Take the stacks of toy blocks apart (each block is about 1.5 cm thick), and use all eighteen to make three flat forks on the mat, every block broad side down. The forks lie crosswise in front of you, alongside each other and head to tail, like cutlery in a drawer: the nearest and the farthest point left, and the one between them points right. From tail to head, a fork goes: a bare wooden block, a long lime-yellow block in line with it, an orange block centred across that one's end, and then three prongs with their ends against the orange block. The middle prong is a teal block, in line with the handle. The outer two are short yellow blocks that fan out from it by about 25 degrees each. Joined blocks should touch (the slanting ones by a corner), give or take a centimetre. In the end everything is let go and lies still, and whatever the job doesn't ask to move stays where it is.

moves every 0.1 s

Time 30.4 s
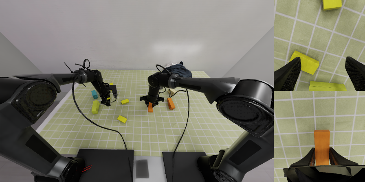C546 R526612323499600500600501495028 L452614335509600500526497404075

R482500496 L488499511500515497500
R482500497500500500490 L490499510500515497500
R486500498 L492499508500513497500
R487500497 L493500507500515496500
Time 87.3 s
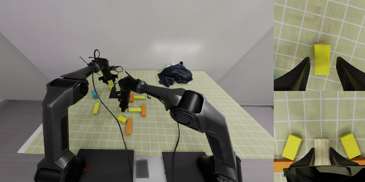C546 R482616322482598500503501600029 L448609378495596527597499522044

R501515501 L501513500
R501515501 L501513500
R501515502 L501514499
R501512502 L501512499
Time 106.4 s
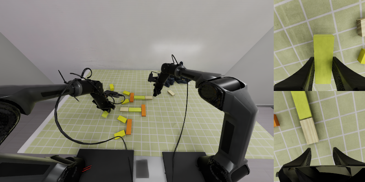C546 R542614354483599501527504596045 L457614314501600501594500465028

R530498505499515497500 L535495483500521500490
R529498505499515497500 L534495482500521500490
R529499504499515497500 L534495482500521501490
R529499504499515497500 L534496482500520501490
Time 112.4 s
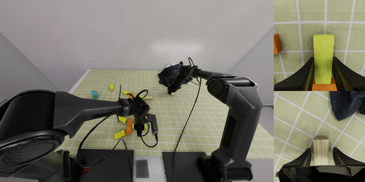C546 R579621363496600508588500548045 L507621292501600500498500400028

R499501498
hold
hold
hold
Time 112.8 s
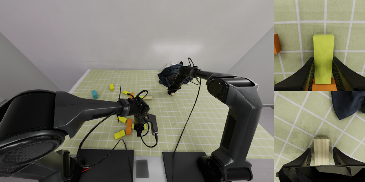C546 R579621363496600507588500548045 L507621292500600500498500400028

R499500500500500501460 L500500500500500500517
R499500500500500501460 L500500500500500500517
R499499500500500501470 L500500500500500500514
R500499500500500501471
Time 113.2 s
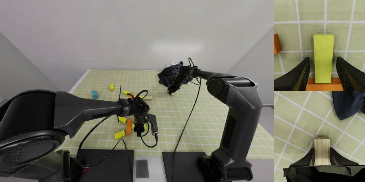C546 R579621363495600507588501548030 L507621292500600500498500400044

R500500500500500500471
R501500500500500500471
hold
R501494500 L500494500
R501488500 L500488500
R497484495500498500490 L499481501
R493480490500496500490 L499474504
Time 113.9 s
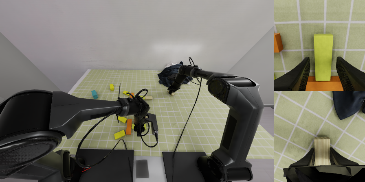C546 R579620362495600507587501549030 L507619292501600500497500400044

R487481484501493500490 L491475514501496500500
R482487476500491499490 L484479524502491501500
R479492473499489499490 L478484532502486501500
R477494474500489499490 L475486535503483501500
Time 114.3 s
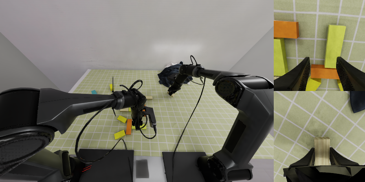C546 R574616354495600505583502556030 L503614299501600500507500400044

R479494476501489499490 L473488536503480501500
R479494476501489500490 L473488537504479501500
R479494476501489500490 L473489537504479501500
R479495476501489500490 L473490537504480501500
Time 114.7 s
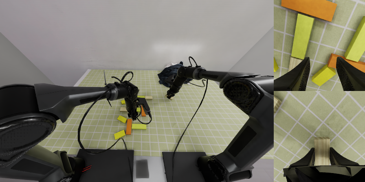C546 R568614345494600504576502565030 L495612310500600504530504405044

R479495476501489499490 L473491536503480501500
R479496476501489499490 L473493536503479501500
R479496476501489500490 L472495536503479501500
R480497476501489500490 L472495536503479501500
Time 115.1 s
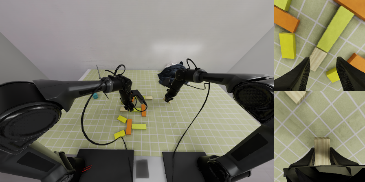C546 R562614337494600503568502574030 L488610321500600507551506414044

R480497475501489500490 L472495536503479501500
R479497475502489500490 L472495536503479501500
R479497475502489500490 L472496535503479500500
R479498476501489500490 L471496535503479500500
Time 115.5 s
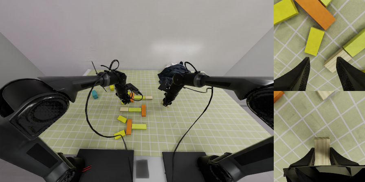C546 R555613328493600503559502581030 L480609333499599510569508428044

R479498476501489500490 L471496535503479500500
R479498475501489500490 L471496535503479500500
R479498475501489500490 L471496535503480500500
R479498475501489500490 L471496535503480500500
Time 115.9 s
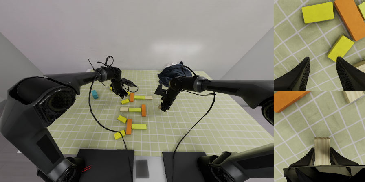C546 R549613320493600502549502587030 L472609344498599513583509446044

R480499475501489500490 L471497535503479500500
R480499475501489500490 L471497534503479499500
R480499474501489500490 L471497534503479499500
R480499474501489500490 L470496534504479499500
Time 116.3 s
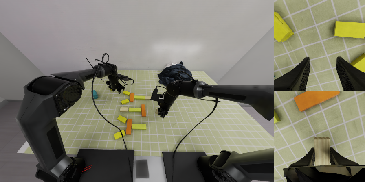C546 R542613311493600501537502593030 L465610356497599516594509466044

R480500475501490500490 L470496534504479499500
R480500475501490500490 L470497534503479499500
R480500475501490500490 L472497532503479499500
R482500476501491500490 L474498528503480498500
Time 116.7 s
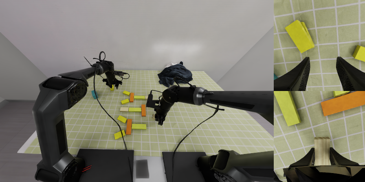C546 R536614302493600499526502597030 L457610367495598519599507488044

R487500484501494500490 L480497518502485499500
R489500486501494500490 L483497515502485499500
R490500487502493500490 L485496514503485499500
R492500490502493500490 L487496511503487499500
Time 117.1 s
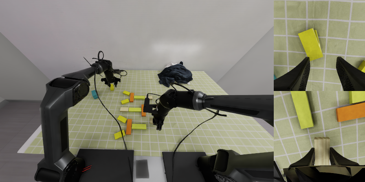C546 R532614297493600499519503598030 L454611372495598520600505504044

R493500491502493500490 L486497510503485499500
R494499493502492500490 L487497510503484499500
R495499494501493500490 L488496509503486499500
R495499495501492500490 L489496509503486499500
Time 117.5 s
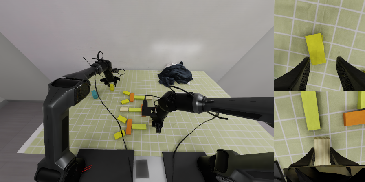C546 R530614294492600499513502599030 L452611374494597522598502519044

R495500494501491500490 L489496509504486499500
R496500495501493500490 L490495508503488499500
R496500495501494500490 L489496508503489500500
R495501494501494500490 L489496510504490500500
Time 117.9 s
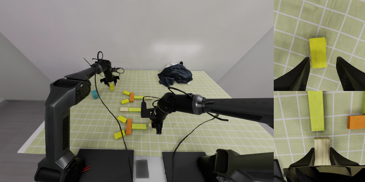C546 R529614293492600499506502600030 L450612376493597523595500530044

R496500495501495500490 L490496508503492500500
R497500497501497500490 L492495506503495500500
L493494505502497501500
L494494505
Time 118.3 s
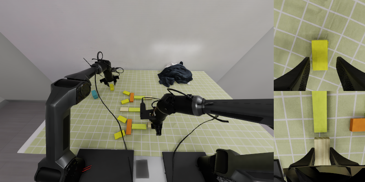C546 R528615292492600499504502600030 L450612377493597523594499535044

L494494504
L494495503
L494496502
L496497501
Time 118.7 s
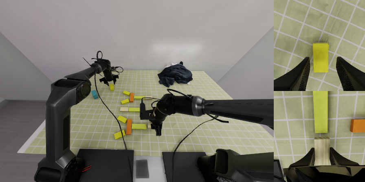C546 R528615292492600499503502600030 L448611378492597525593499536044

L498499499
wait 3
R500502500 L501502500
R499505500500499500490 L501505501
R499509500 L501509501
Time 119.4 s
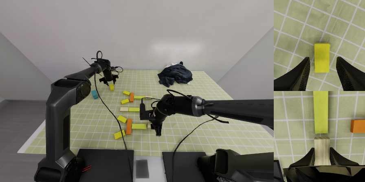C546 R528615292492600499503501600030 L448611378491597524593500536044

R500511500 L501511501
R500512500 L501512501
R501512500 L501512502
R500512499 L501511502
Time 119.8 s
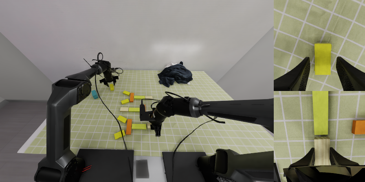C546 R528618292492600500503501600030 L448614378491597523593500536044

R500512499 L501511502
R499512499 L501511502
R499509499 L502509502
R500506499 L502506502
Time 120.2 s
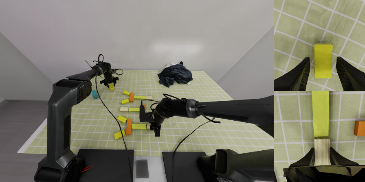C546 R528620292492600500503500600030 L448616378491597523593500536044

R500504499 L502504502
R501503499 L502503501
R500503499 L502503501
R500503499 L502503502
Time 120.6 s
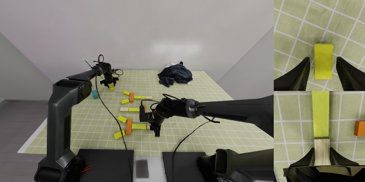C546 R528621292492600500502501600030 L448616378491597524593500536044

R500503499 L502502502
L501501501
hold
hold
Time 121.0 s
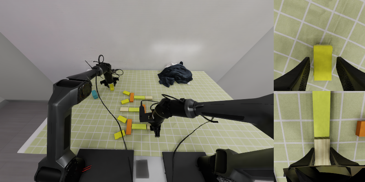C546 R528621292493600499502501600030 L448617378491597524593500536044

hold
hold
R500500500500500501517 L501500500500500500460
R500499500500500501517 L501500500500500500460
R500499500500500500514 L501500500500500500471
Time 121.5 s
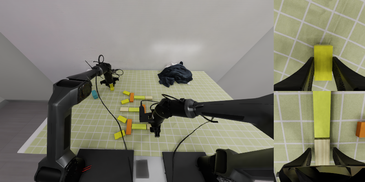C546 R528621292492600499501501600045 L448617378491597524593500536029

L500500500500500500472
L500500500500500500472
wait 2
R501494500 L500494500
R501488500 L500488500
R500480500 L507486496500503500490
R499473501 L514485492499507500490
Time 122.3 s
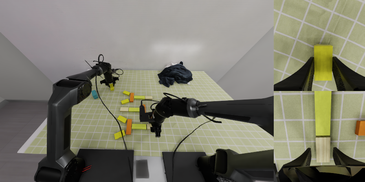C546 R528618291492600498502502600045 L448615378491597524593500536029

R504468503501502501500 L524486486498512501490
R510466503502504501500 L531489481497515501490
R518468504502507501500 L536492478497517500490
R524471505502509501500 L538494477497517500490
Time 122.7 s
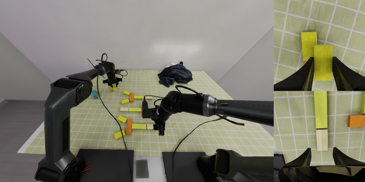C546 R531608291490600500506501600045 L457613372493597523598502520029

R529475506502510501500 L539494478497517499490
R532480506502510500500 L539493479498517499490
R536485504501510499500 L539493480499517498490
R538488503500510499500 L539493480499517498490
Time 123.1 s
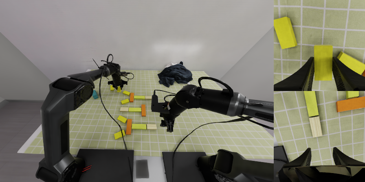C546 R540601293489599503518499598045 L469613365497598520600503501029

R538489503501509500500 L540494480499517498490
R538490502501509500500 L540494480499517498490
R537492502501509500500 L540494479500517498490
R537493501500509500500 L540494479500517498490
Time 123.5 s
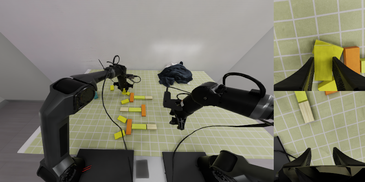C546 R553598295489599506530497595045 L481612358501598519598503482029

R537494501500509501500 L540495479500517498490
R537495501500509501500 L540495479500517497490
R536496501500508502500 L539495479500517497490
R535496500500508502500 L539495479500517497490
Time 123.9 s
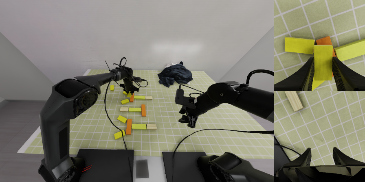C546 R565596296489599509541497591045 L493613351505598517593502463029

R535497500500508502500 L540495479500517497490
R535497500500509502500 L540495479500517497490
R535498500500508502500 L540495479501517497490
R535498500500508502500 L540495479501517497490
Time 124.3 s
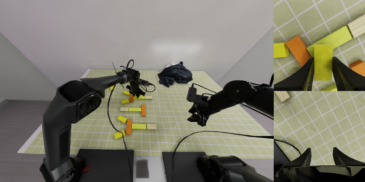C546 R577595297488599511551497586045 L505613344509598515584501446029

R534499501500508502500 L540495480501517497490
R534500501500508503500 L540496480501517497490
R533500502500508503500 L538497482501517497490
R531500502500508503500 L535499483501516497490
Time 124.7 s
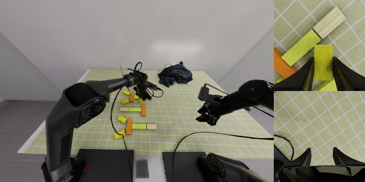C546 R589595297487598513560498580045 L517613338513598514573500431029

R521500503500505502500 L525499488500511497490
R518499503501505502500 L521498491501511497490
R516499504501506503500 L520498492501512497490
R513498504501505502500 L516497494501510497490
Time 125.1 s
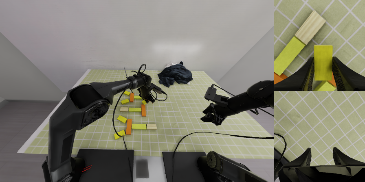C546 R595596298486598514566499575045 L522613335516598513563500422029

R512498504501506502500 L516497494501512497490
R511498504501507502500 L515497494501513497490
R509499504501506502500 L513497496501511497490
R508499504501506502500 L513497496501511497490
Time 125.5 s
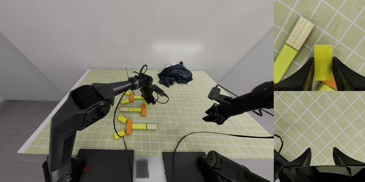C546 R598596298485598515571500571045 L525614333518598511553500415029

R509499504501506502500 L513498496502511497490
R507498504501505502500 L511497497501509497490
R508498504501505502500 L511498496501508497490
R509499505501504502500 L511499495501508497490
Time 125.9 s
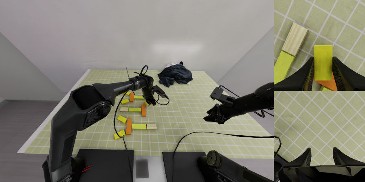C546 R600596298484597516575501567045 L527614332521597511544501410029

R507499504501503501500 L510498496501506497490
R504498504 L508498497500504498490
R502498504 L505499497
R502498504 L504499498
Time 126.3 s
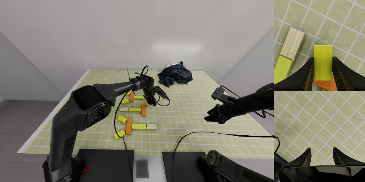C546 R601597298484597516576502566045 L528614332522597511541501409029

R502498504 L504498498
R502498504 L504497498
R502498503 L503498498
R502499502 L502498499
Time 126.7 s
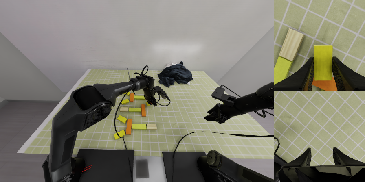C546 R601596298484597517576502565045 L529614332523597511541500409029

hold
hold
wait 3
L500503499
L502505499
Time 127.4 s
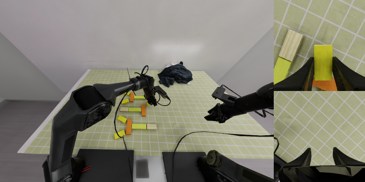C546 R602596299484597517576501565045 L530614332523597510540500408029

L502509499
L501512499
L501512500
L500512501
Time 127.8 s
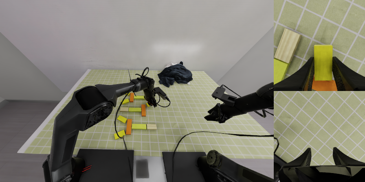C546 R602596299484597517576501565045 L530616331523597510540500408029

L500512501
L500511500
L500511500
L500509500
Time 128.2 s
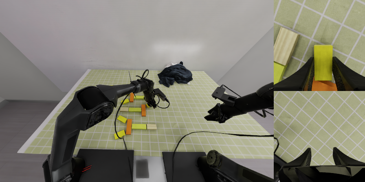C546 R602596299484597517576501565045 L530619331523597510540500408029

L500506501
L500504501
L500503501
L500503501
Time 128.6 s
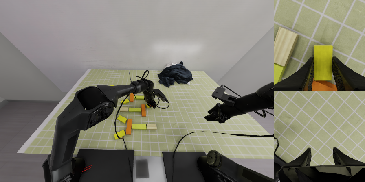C546 R602596299484597517576501565045 L530620331523597510540500408029

L500503501
L500502500
hold
hold
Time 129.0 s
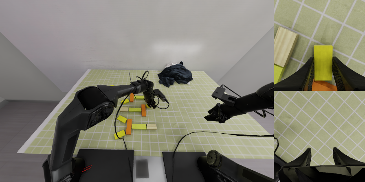C546 R602596299484597517576501565045 L530620331523597510540500408029

hold
hold
L500500500500501500517
L500500500500501500517
L500500500500500500514
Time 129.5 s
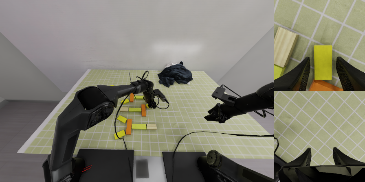C546 R602596299484597517576501565045 L530620331523597510540500408044

hold
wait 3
L500494500
L500488500
L497482502
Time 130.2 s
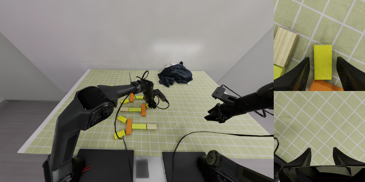C546 R602596299484597517576501565045 L530620331523597510540500408045

L494476503
L483478510500497500500
L473483516499493500500
L463488522499488501500
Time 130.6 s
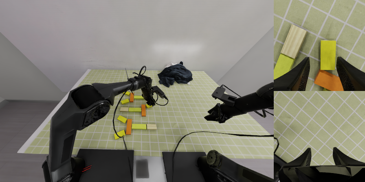C546 R602596299484597517576501565045 L526615334523597511543500410045

L458493522498485502500
L458495521497484502500
L457495521497483502500
L456495521498483503500
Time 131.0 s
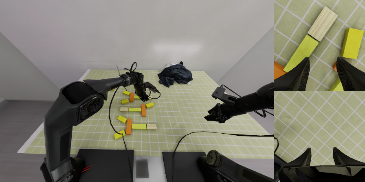C546 R602596299484597517576501565045 L514614341521597512558498419045

L456495521499483503500
L456496521499483503500
L455496522499483503500
L455496522499482502500
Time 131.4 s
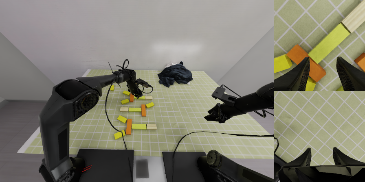C546 R602596299484597517576501565045 L501613348517598515572498431045

L455496521499482502500
L456496520499483502500
L456496520499483502500
L456496521499483502500
